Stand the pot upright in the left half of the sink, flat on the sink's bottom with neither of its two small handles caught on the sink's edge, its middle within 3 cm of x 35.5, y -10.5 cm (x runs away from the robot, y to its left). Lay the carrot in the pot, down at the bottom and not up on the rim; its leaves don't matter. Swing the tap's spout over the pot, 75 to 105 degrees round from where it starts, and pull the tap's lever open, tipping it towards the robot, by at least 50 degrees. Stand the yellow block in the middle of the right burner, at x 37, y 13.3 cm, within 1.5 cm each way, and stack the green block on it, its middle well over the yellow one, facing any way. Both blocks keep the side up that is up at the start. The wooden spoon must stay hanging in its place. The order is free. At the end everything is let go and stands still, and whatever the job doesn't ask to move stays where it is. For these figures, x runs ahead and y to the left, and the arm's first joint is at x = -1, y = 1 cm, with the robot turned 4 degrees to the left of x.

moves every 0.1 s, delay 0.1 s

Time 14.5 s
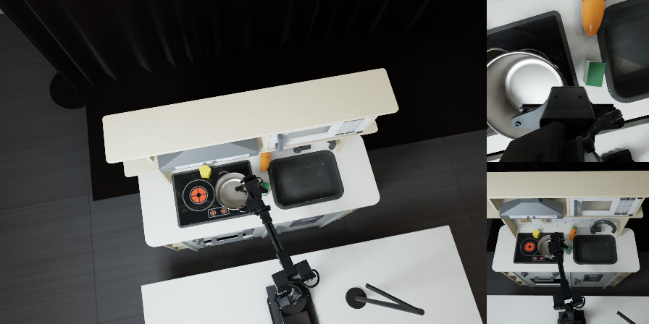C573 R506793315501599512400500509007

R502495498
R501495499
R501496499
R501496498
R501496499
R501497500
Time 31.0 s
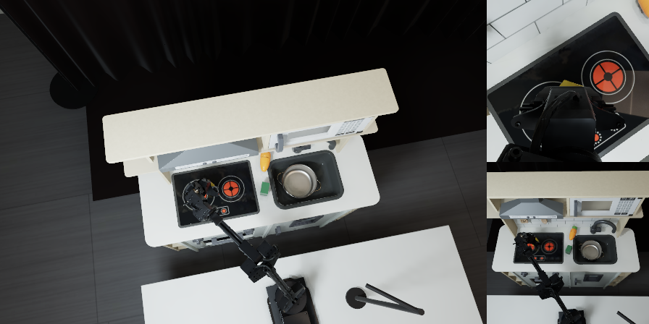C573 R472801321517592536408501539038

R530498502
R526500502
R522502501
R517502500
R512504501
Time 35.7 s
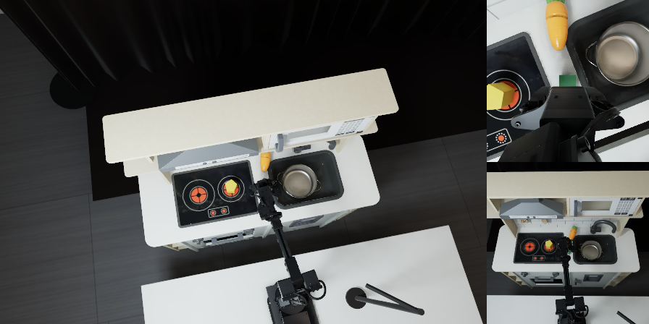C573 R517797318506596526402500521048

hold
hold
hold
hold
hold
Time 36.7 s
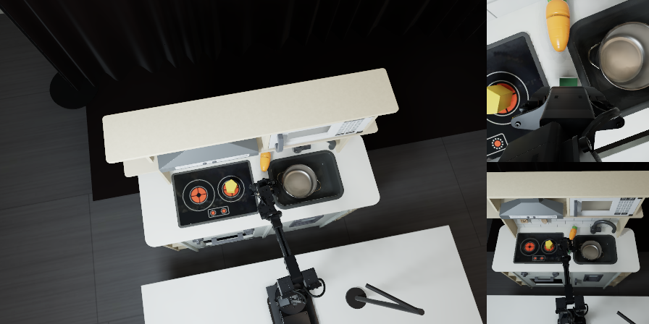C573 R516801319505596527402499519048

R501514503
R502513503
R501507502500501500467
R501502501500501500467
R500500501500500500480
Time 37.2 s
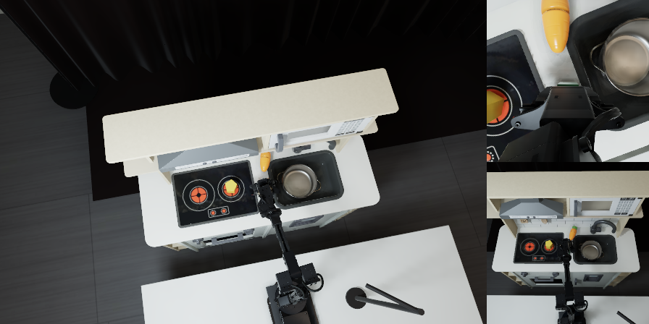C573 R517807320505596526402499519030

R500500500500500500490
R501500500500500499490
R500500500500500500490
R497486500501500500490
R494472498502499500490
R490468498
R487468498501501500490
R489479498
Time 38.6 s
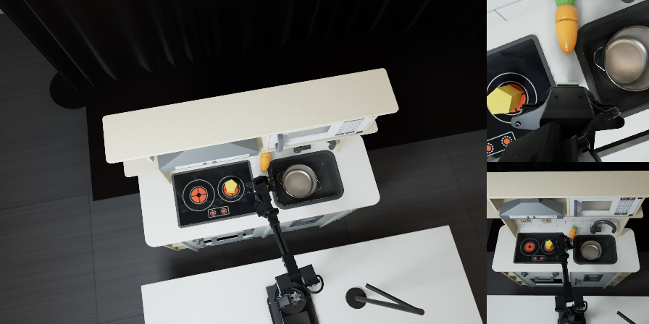C573 R514798320505596526402500519025

R500497500
hold
hold
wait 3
R489494501
R479487502499500499490
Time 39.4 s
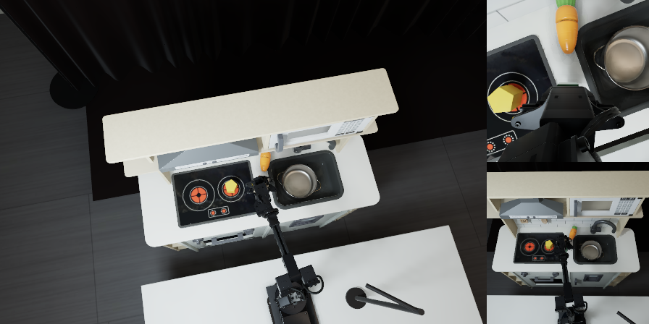C573 R513796320504596526402499519025

R468489503
R463494503
R465499502
R467503502
R472507503
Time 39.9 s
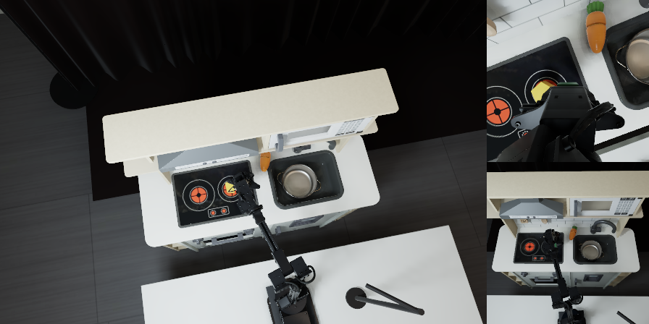C573 R498790321504596527402498520025

R476508503
R484506502
R490510501
R495513501
R496513502
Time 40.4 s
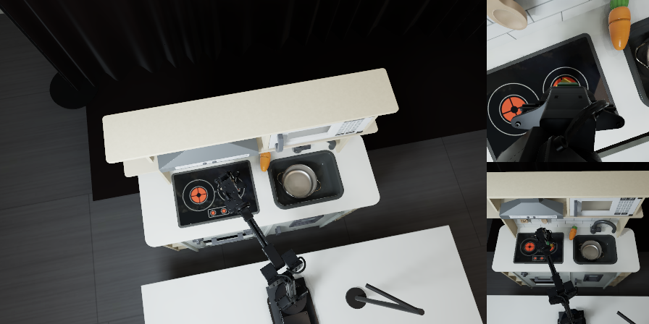C573 R490791322504597526402499519026

R497511502
R497509502
R499510503
R500512503
R500512502
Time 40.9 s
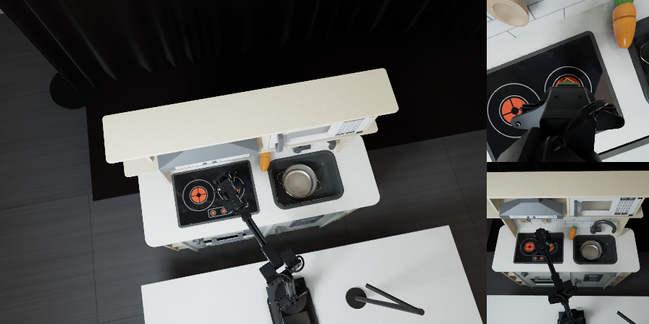C573 R488794322504597526402499519026

R501508502500499499521
R500505503500499499521
R500504502501500500514
R501504502
R500503502
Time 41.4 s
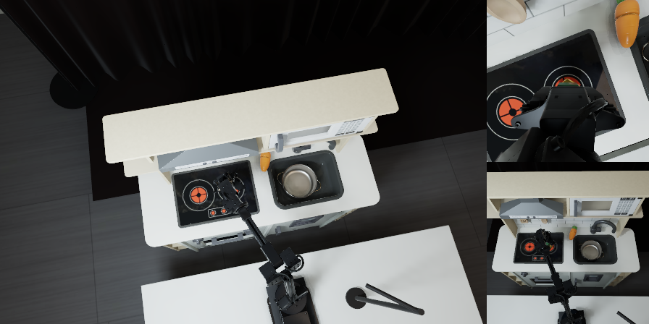C573 R488796322504597525402499519045

R500504502
R501503502
R500502501
hold
hold
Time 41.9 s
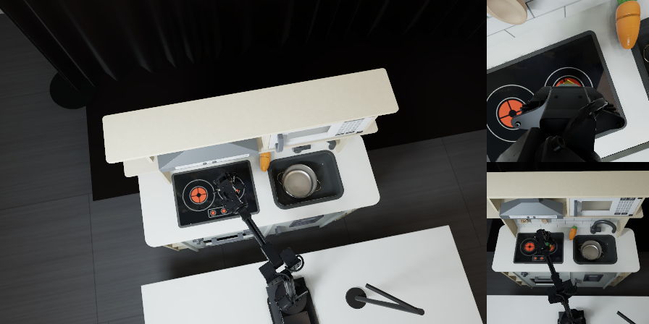C573 R488796322504596526402499519045

hold
R500489498503500501500
R499476495507499502500
R499462491512499502500
R497447487517498504500
R508467499514498501509
R520491513509499497509
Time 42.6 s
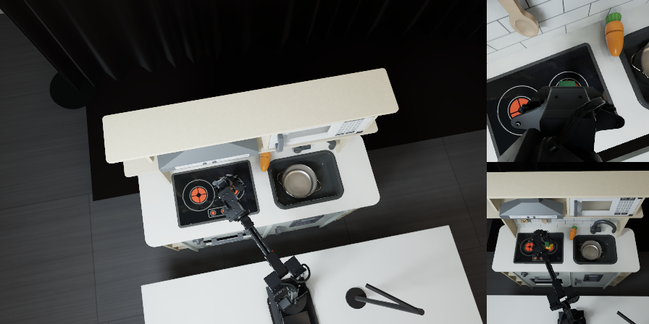C573 R489783320503591542402495517047

R522503516505500496505
R525510518502500496500
R526515521502500495500
R529517523502501494500
R519512514500501496500
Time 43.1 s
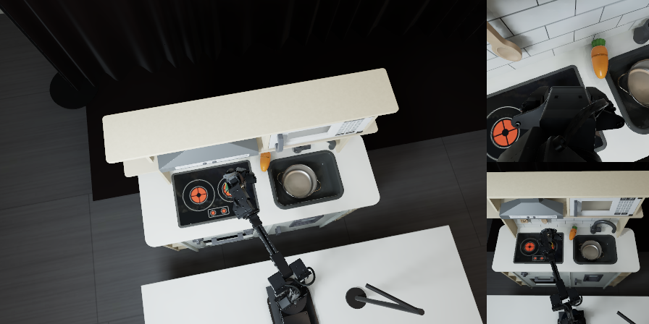C573 R499785328507586551402498517053

R517511513500501497500
R519510515502499496500
R520511514501500496500
R518510512500501496500
R513508510500500497500
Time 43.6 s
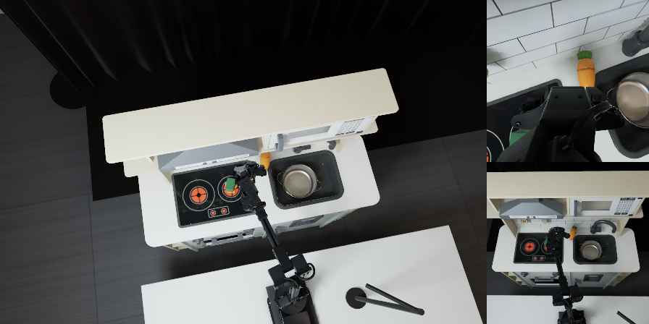C573 R507791335513584552402503519053

R508505506
R507502505501499498500
R507502505
R507503505
R507504506
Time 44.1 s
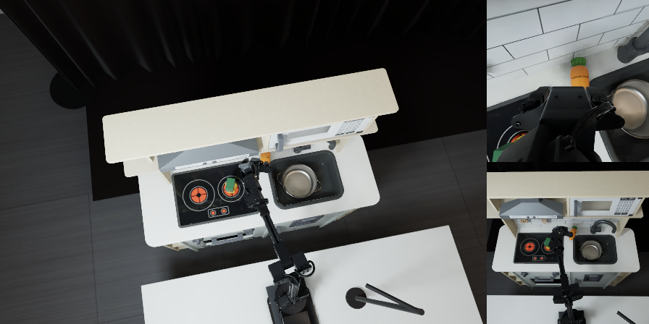C573 R510792338515583554402505519053

R507503506500500498500
R507502506
R505501505
R503499502
R501498501
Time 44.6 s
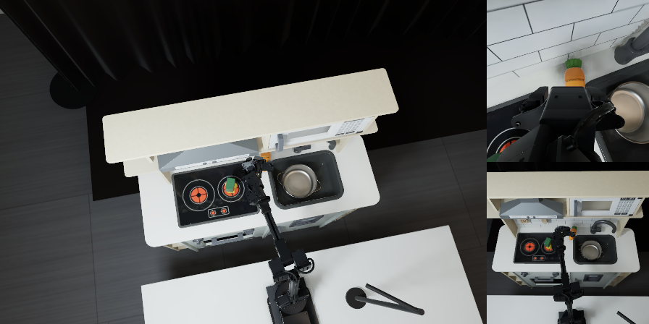C573 R513795340517584552402508519053

hold
hold
R501499501
hold
hold
hold
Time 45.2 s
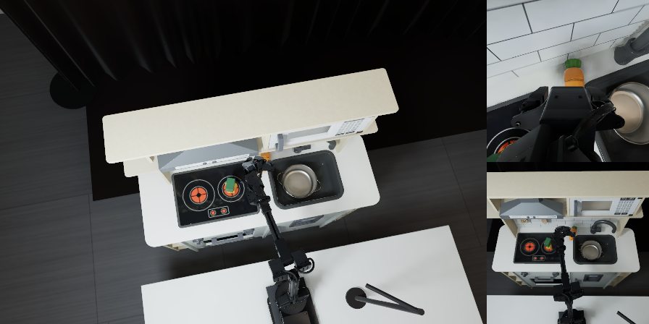C573 R513795340517584552402508519053

R505506504496501499500
R510513509493502498500
R511519510488503497500
R510522507483504497500
R506523506488503499500
R504522506494501500500
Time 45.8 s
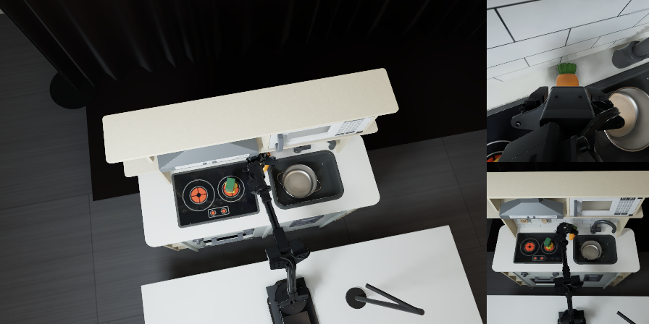C573 R517801345522589541403516518053

R504519504497500500500
R504517503
R502510501498501501471
R500504500499501501471
R499501499499501501483
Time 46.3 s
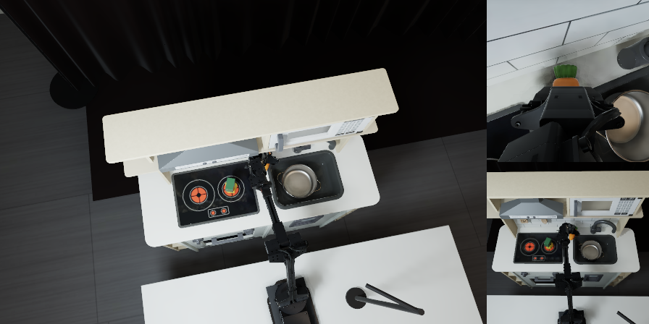C573 R519807347523590537403517518039

R499501499499501501489
R499501499499501501489
R499502498499501501489
R500493496
R501484496500499501490
R504483494501496501490
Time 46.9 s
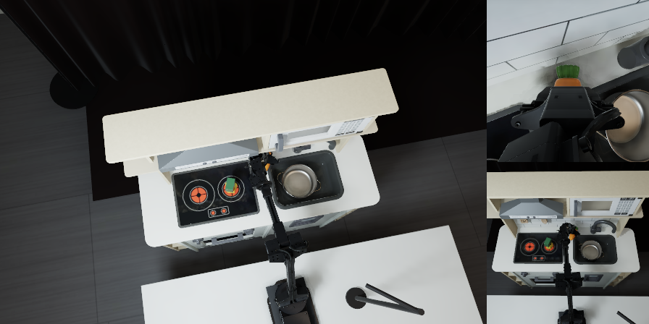C573 R519808347522590536403517518036

R509487491500495500490
R507487494501497500490
R504493498
R501497499
R500498499
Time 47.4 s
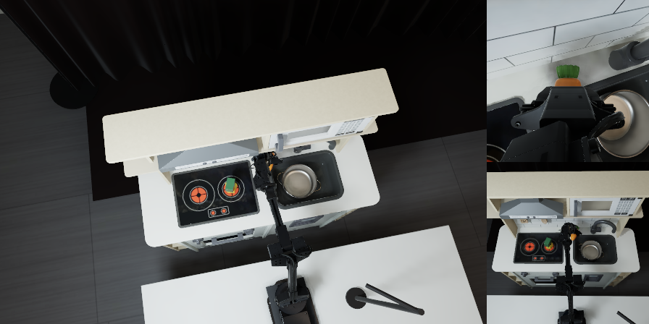C573 R521803345520590538402516514036

R500498499
R500498499
R500497499
R500498500
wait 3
R509498493500494500490
R520497485500489500490
R530497483501489501490
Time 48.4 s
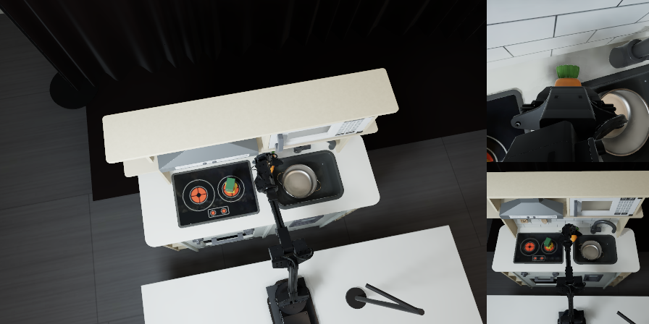C573 R523803342518591537402517506036

R534496482502488501490
R529497485502490501490
R531499485502491501490
R532502484503489500490
R529503485502491500490
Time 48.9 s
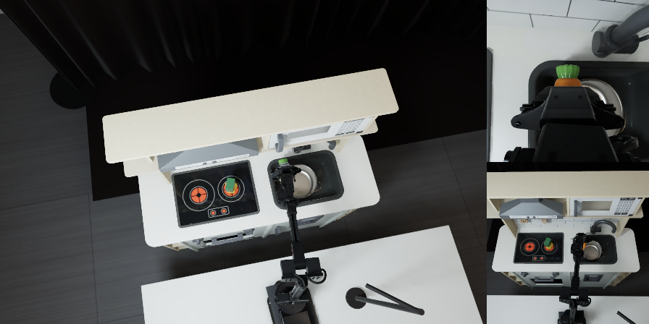C573 R536804333507591540403516482036

R527511489502493500490
R524519492502493500490
R516516494
R510515498500500501490
R506518501
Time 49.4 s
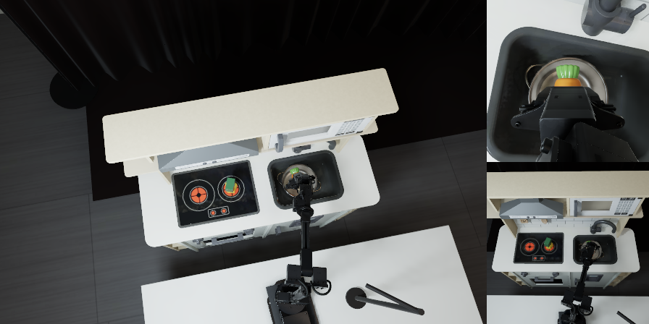C573 R546810328501590543406516469036

R505519500499499500490
R503517501
R502514502
R500513502
R501512501
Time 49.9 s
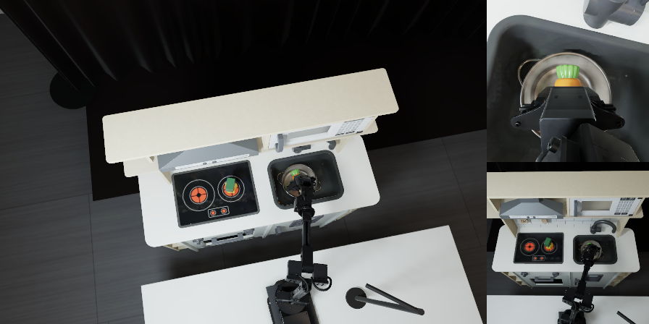C573 R547816328501590543407516468036

R501508501
R501508502
R501509502
R500510501
R500508501
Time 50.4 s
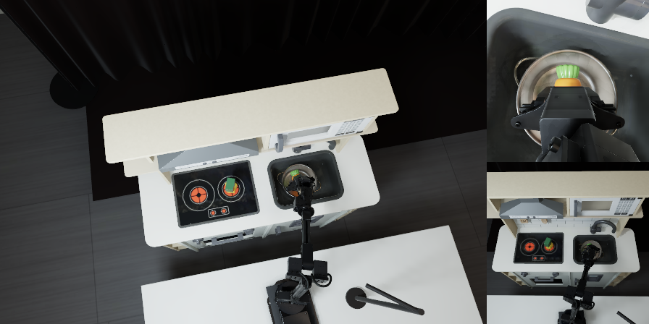C573 R547819329501590543407516468036

R500505501500500500514
R501503501500501500513
R500502501500500500509
R500502501
R500502501
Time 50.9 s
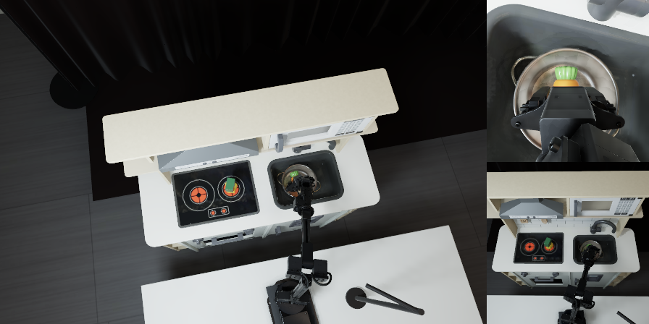C573 R547820329501590543407516468047

R501503501
hold
hold
hold
hold
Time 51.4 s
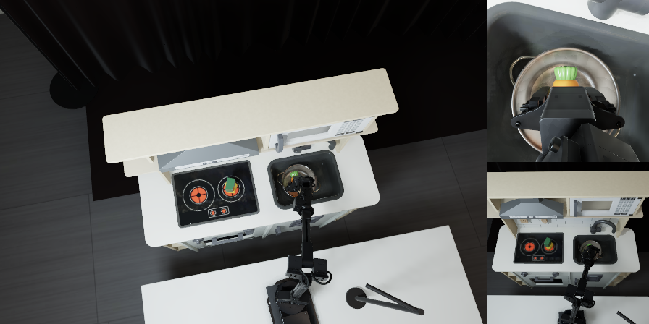C573 R547821329501590543407516468047

R501486498502499499500
R502474497503498498500
R506462502505493495500
R510453506507488491500
R513455510508488490500
R514458512508487489500
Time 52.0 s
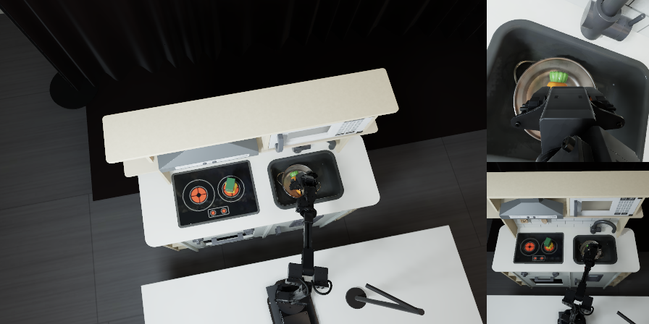C573 R550809330503587549413526458047

R514463513507487489500
R513464513507488489500
R513467513506489489500
R513469514505488488500
R514468514505489488500
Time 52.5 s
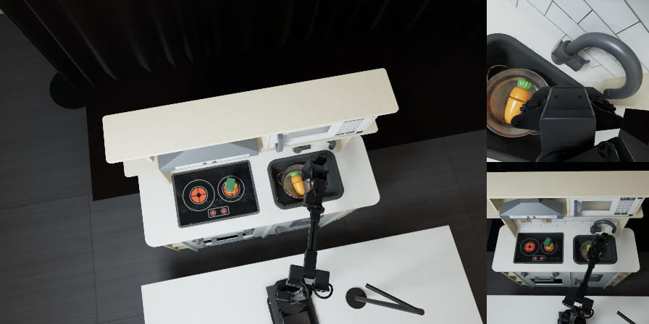C573 R556790338507578563434551445047

R513469514505489488500
R513477519505490489500
R513485521504492490500
R510495517502495493500
R506505514500498497500
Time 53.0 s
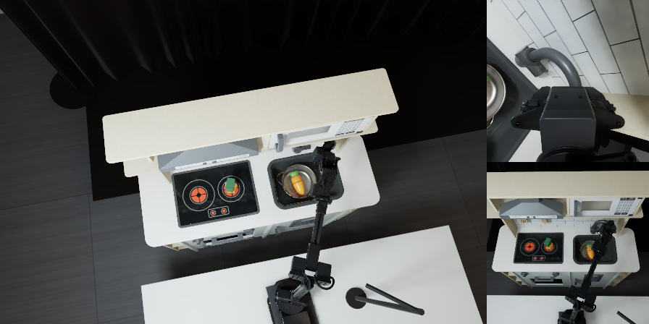C573 R562776347511568573458569442047

R503508514
R502508513500499499500
R502508510
R501505506
R500504505
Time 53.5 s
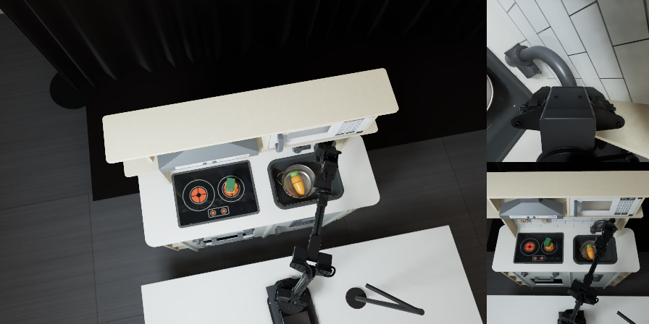C573 R564779352511568572460569440047

R499503505
R500505506
R499505507
R499505507
R499502504
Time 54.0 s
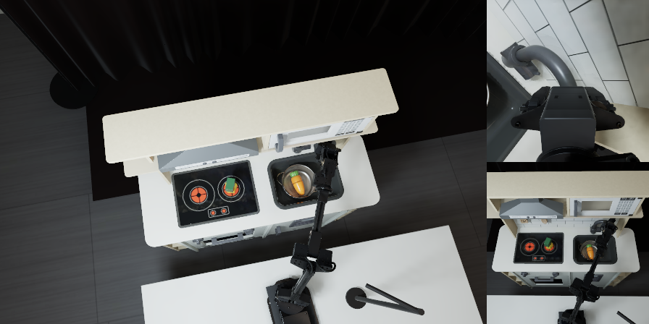C573 R564782355511569572460569440047

R499501502
R499498501
R499498501
hold
R499498500
hold
R498500492500503504500
R497501485500506509500
R494500482500509513500
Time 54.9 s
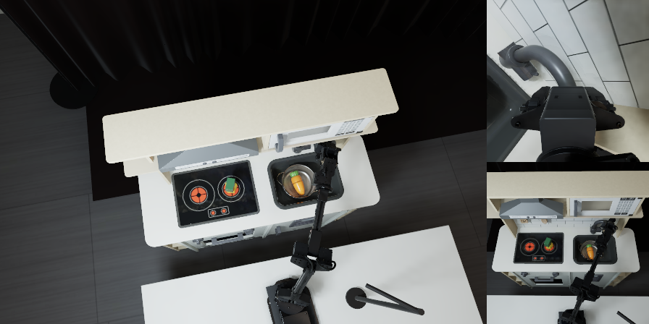C573 R564783355510569572458568440047

R492498480500511515500
R487499481499510516500
R484500483498510516500
R484500484497510516500
R483501485497510515500
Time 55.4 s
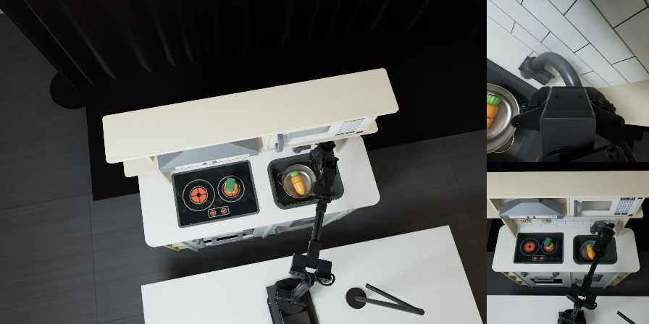C573 R561782347506570571431554452047

R481500486497510515500
R479501487497510515500
R477501489496510516500
R476501490495509515500
R477499493496510515500
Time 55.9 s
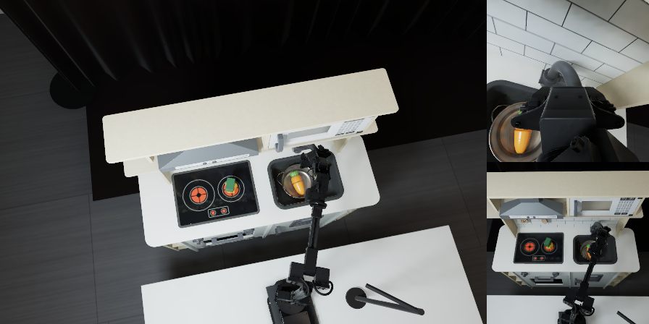C573 R553781343501572569411532468047

R478498494497509514500
R485499496497505508500
R488500497496505507500
R489501498496506509500
R488502498496505508500
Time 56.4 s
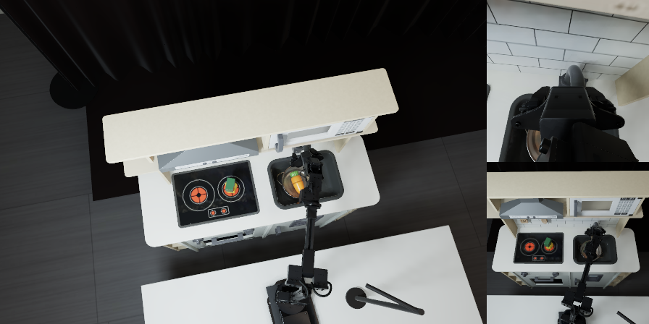C573 R546781341496574567403512481047

R491501498497504506500
R490502499497503506500
R490502499496504507500
R489502500496505507500
R491503500497503505500
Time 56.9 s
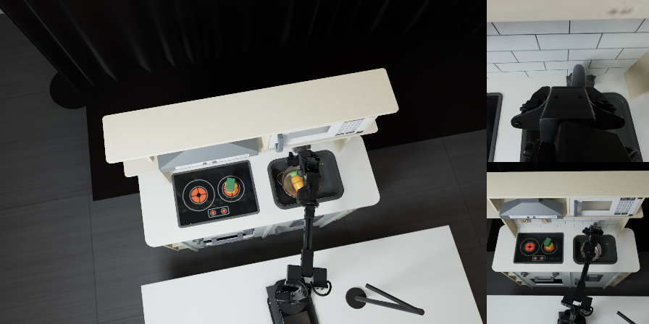C573 R543780341494576565400501490047

R493504498497500502500
R496503498
R497502498
R497502498
R497502497
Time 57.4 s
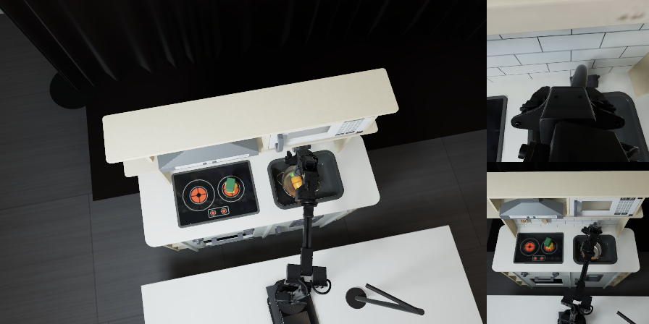C573 R542781342493576564400498491047

R498501498
hold
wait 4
R504488496500504503500
R508476492501508505500
R516475494501511509500
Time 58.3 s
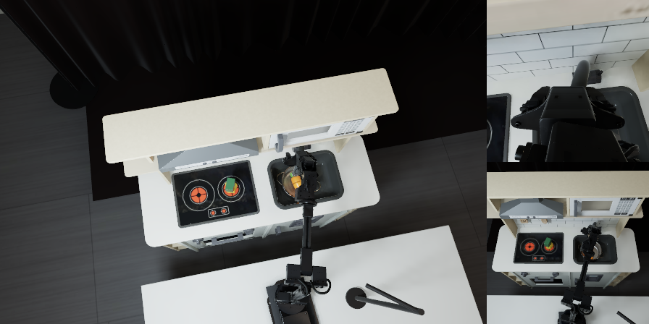C573 R541780340492578561400494494047

R522480497499512512500
R534490502497513512500
R541499507497513512500
R535506506497510509500
R531510508496511509500
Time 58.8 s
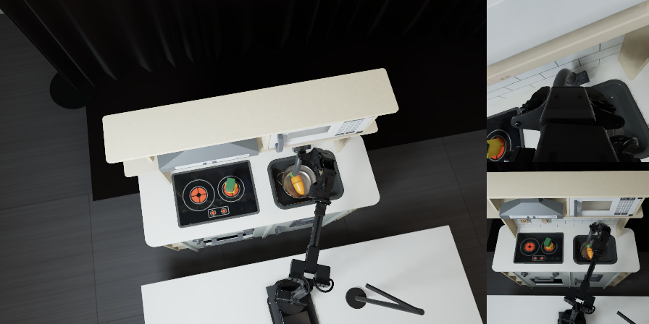C573 R552773340488578561404475512047

R530510510496513513500
R524515513495514514500
R519520513493515513500
R507523516493514513500
R497524518494512513500
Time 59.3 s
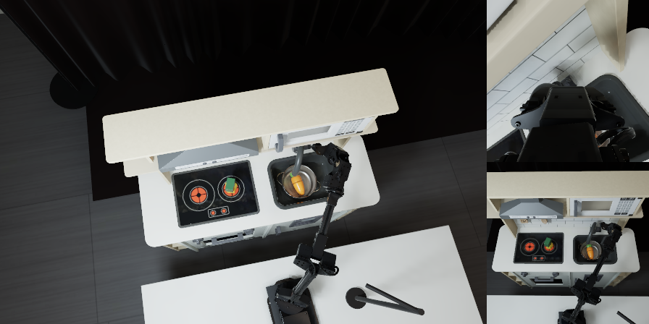C573 R561779346484580558417457536047

R495524517493512512500
R495525517493513512500
R494528517494512511500
R496526516495510508500
R497519513497507506500
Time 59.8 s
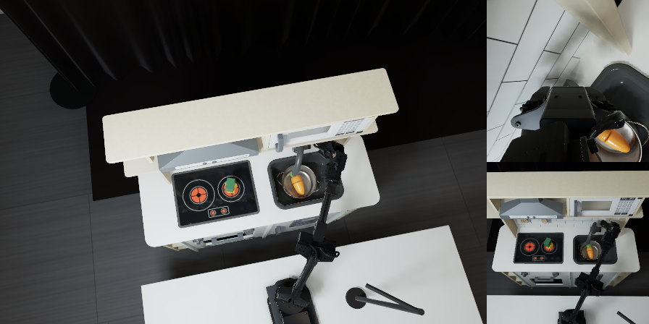C573 R560791353479583552439448560047

R499517508499502503500
R500515504
R501513504
R501509503
R500506502
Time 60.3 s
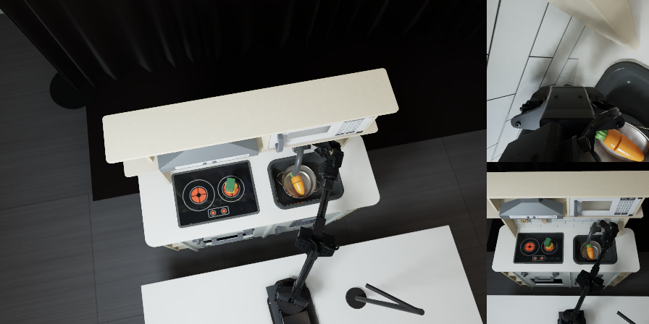C573 R559797356478583551445446564047

R500506502
R501507502
R502507502
R502507502
R501506502
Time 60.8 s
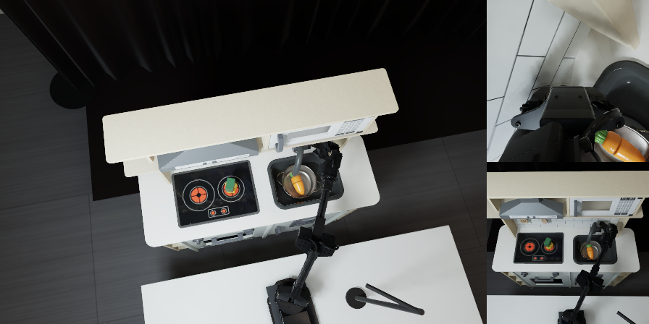C573 R559800356478583551445446564047

R501504502
R502501502
R501500502
R502500502
R501500502
R501499502
